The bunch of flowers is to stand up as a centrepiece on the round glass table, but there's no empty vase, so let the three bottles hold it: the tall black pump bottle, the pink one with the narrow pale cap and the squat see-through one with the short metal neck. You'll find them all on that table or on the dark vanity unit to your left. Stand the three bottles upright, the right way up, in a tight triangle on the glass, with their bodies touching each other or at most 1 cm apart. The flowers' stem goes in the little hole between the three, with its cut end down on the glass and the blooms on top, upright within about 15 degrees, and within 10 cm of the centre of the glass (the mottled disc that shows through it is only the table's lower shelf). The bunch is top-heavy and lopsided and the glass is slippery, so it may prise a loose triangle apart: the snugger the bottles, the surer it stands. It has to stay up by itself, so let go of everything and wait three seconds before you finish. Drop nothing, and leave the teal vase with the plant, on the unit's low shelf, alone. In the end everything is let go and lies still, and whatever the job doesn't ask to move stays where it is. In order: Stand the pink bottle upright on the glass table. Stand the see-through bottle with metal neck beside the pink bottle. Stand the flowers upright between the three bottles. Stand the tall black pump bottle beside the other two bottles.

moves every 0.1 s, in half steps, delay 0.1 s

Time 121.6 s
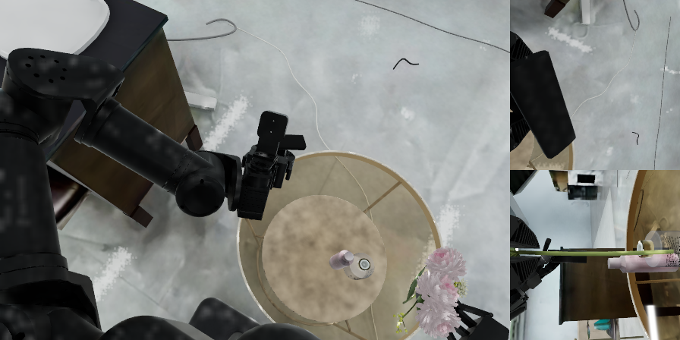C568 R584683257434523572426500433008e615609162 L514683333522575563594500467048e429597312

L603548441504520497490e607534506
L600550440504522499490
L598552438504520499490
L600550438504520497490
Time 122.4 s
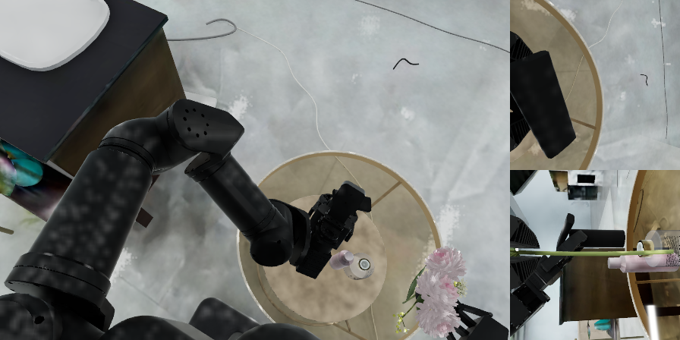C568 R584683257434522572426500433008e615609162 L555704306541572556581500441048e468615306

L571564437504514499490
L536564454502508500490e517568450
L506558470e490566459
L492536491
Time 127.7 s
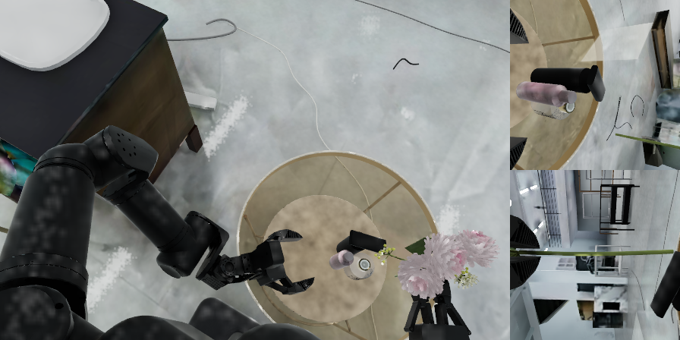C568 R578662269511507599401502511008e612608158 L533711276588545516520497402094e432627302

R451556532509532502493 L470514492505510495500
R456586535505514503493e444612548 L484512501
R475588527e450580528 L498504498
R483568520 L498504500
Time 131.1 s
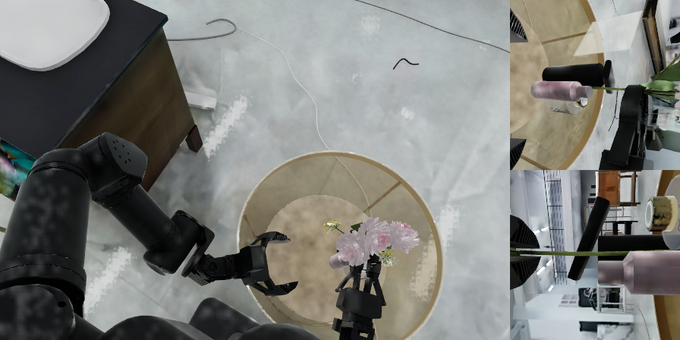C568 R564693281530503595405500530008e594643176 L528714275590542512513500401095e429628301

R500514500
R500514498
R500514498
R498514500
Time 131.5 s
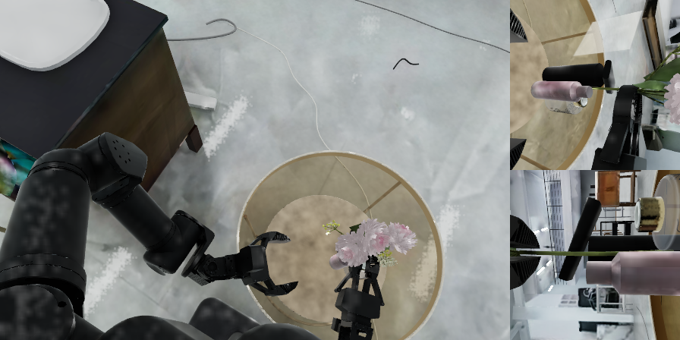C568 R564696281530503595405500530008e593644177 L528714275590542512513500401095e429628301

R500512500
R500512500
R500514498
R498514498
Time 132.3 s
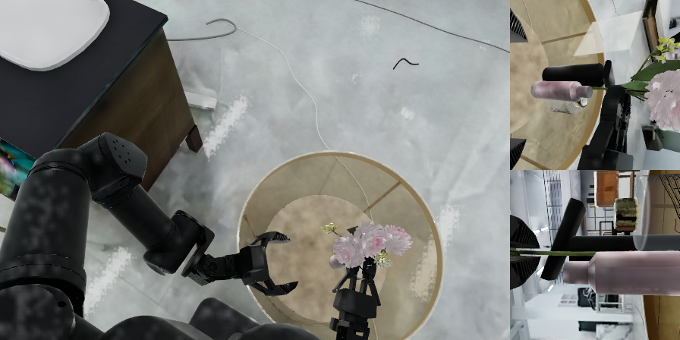C568 R564701281530503595405500530008e590647178 L528714275590542512513500401095e429628301

R500514500
R500514498
R500514498
R500514500
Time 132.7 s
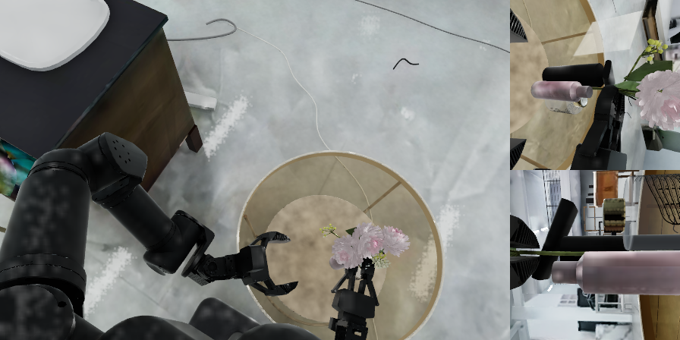C568 R564704281530503595405500530008e588648179 L528714275590542512513500401095e429628301

R500514500
R500514500
R500516500
R500514500
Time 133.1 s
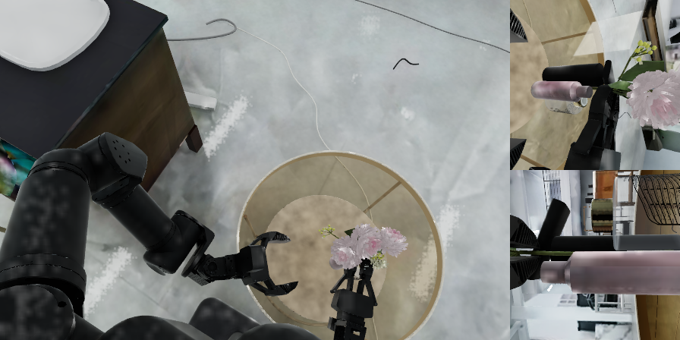C568 R564706281530503595405500530008e586650180 L528714275590542512513500401095e429628301

R500508498
hold
hold
hold
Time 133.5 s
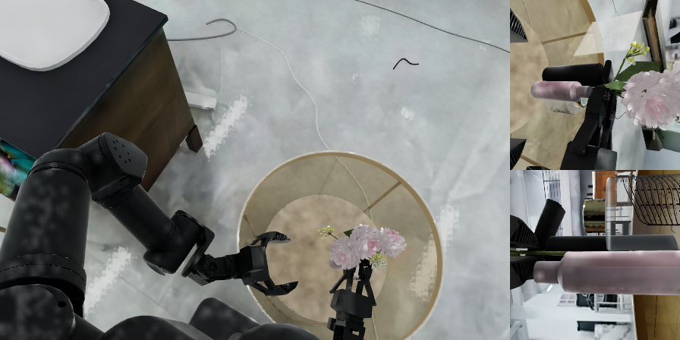C568 R564708281530503595405500530008e585650180 L528714275590542512513500401095e429628301

R500500500498500500514
R500500500498500500505
hold
hold
hold
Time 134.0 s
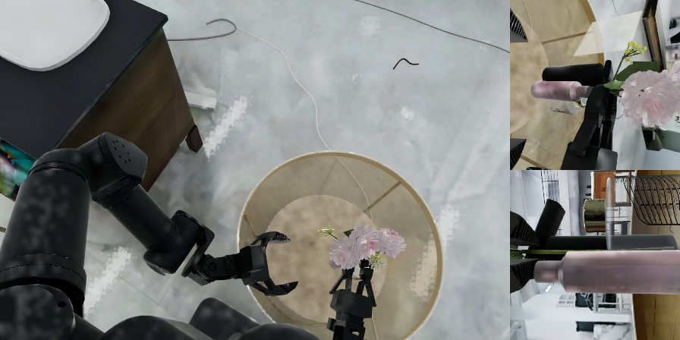C568 R564708281530504595405500530013e585650180 L528714275590542512513500401095e429628301

hold
R500500502500500500504
hold
hold
hold
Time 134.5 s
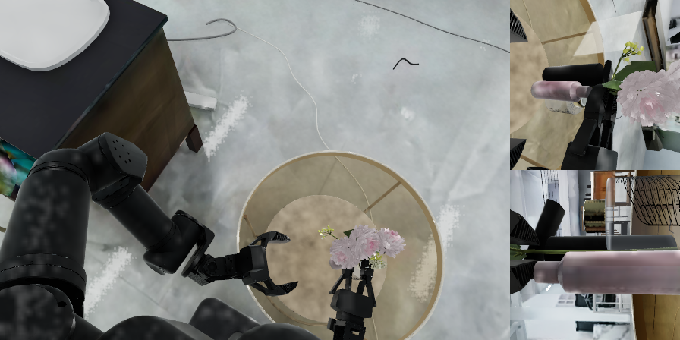C568 R564708281530504595405500530016e585650180 L528714275590542512513500401095e429628301

hold
hold
hold
R500500500500500500508
R500500500500500500508
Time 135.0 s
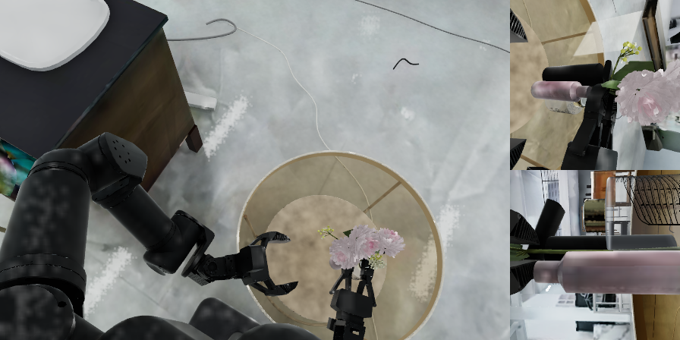C568 R564708281530504595405500530017e585650180 L528714275590542512513500401095e429628301

R500500500500500500506
hold
hold
hold
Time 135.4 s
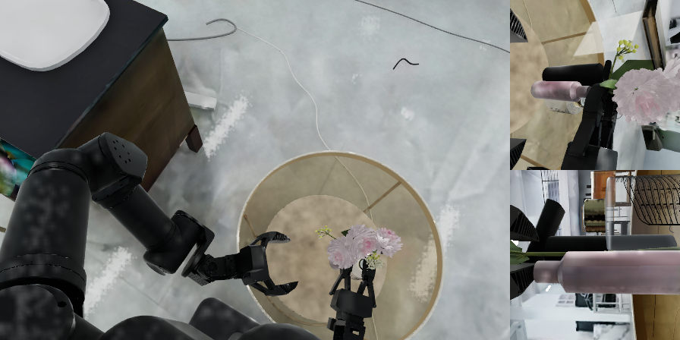C568 R564708281530504595405500530024e585650180 L528714275590542512513500401095e429628301

hold
R500500500500500500508
R500500500500500500508
R500500500500500500506
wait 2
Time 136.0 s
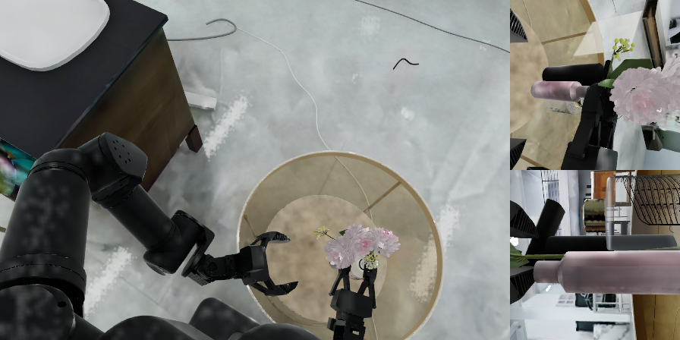C568 R564708281530504595405500530031e585650180 L528714275590542512513500401095e429628301

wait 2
R499500496500500500508
R499500494500500500508
R495500483500500500512
R492500471500500500508
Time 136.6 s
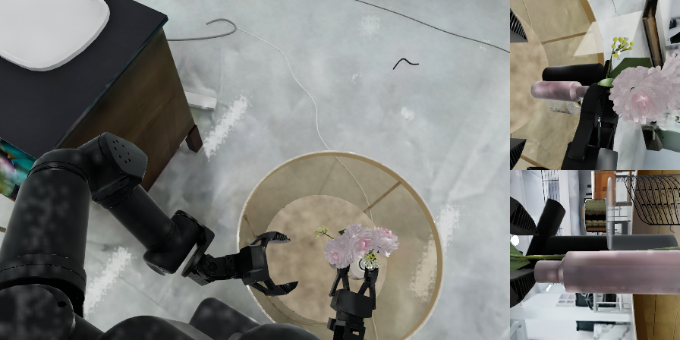C568 R564707281530503595405500530038e586650179 L528714275590542512513500401095e429628301

R494500456500500500509
R498500449500502500506
R503500442498502502506
R505498442
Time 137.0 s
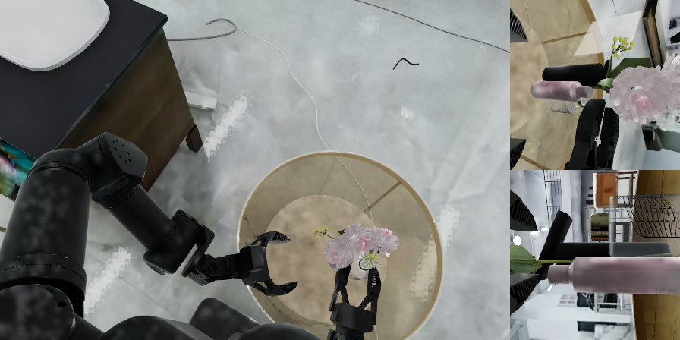C568 R563707273530503595405500530047e586649175 L528714275590542512513500401095e429628301

R505500462
R502498469
R502494467
R503498465
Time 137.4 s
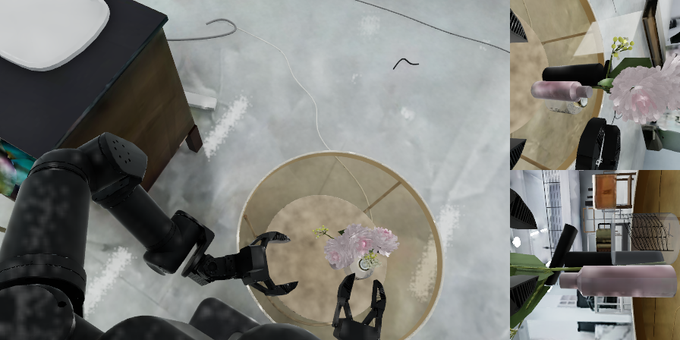C568 R564706265530503595405500530050e588647171 L528714275590542512513500401095e429628301

R501500475
R502500479
R502498479
R502498479
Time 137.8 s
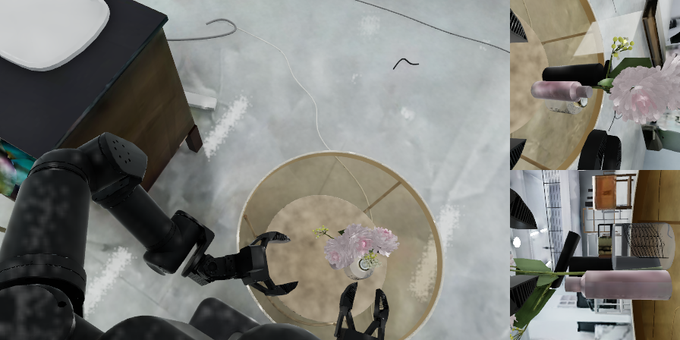C568 R565706260530503595405500530050e589646168 L528714275590542512513500401095e429628301

R500500482
R499500486
R501500485
R501498485
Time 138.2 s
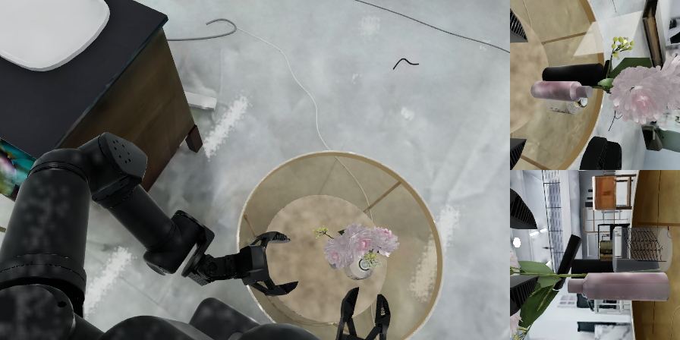C568 R565705258530503595405500530050e590645167 L528714275590542512513500401095e429628301

R500500488
R499500494e505498507
R499500496e505498507
hold
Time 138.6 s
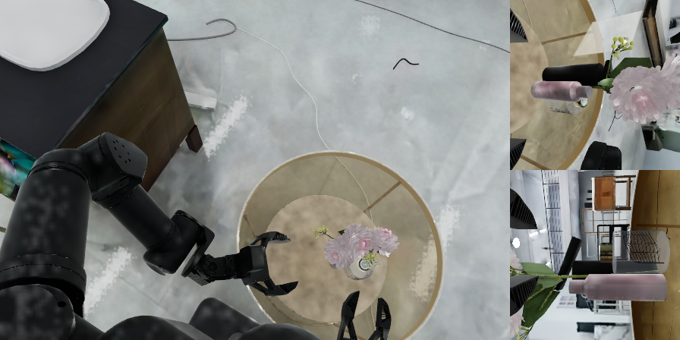C568 R565705256530504595405500530050e590645167 L528714275590542512513500401095e429628301

hold
hold
hold
hold
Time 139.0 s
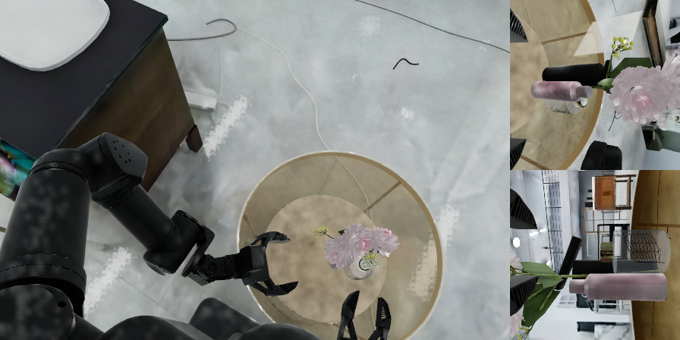C568 R565705256530504595405500530050e590645167 L528714275590542512513500401095e429628301

hold
hold
hold
hold
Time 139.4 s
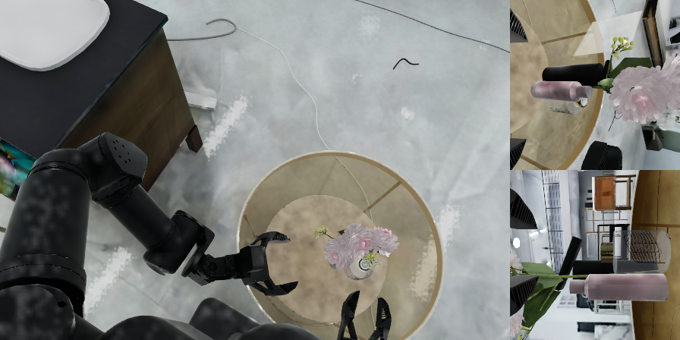C568 R565705256530504595405500530050e590645167 L528714275590542512513500401095e429628301

hold
hold
hold
hold
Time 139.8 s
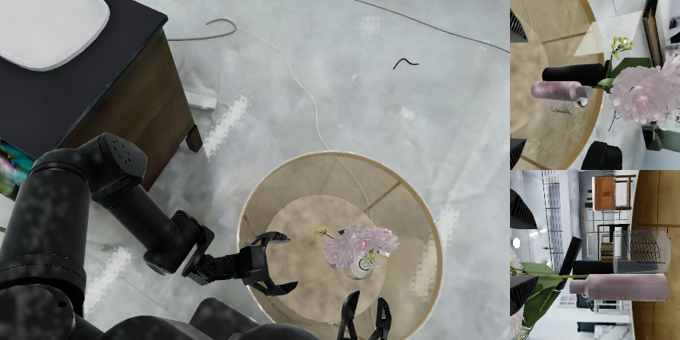C568 R565705256530504595405500530050e590645167 L528714275590542512513500401095e429628301

hold
hold
hold
hold
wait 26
done
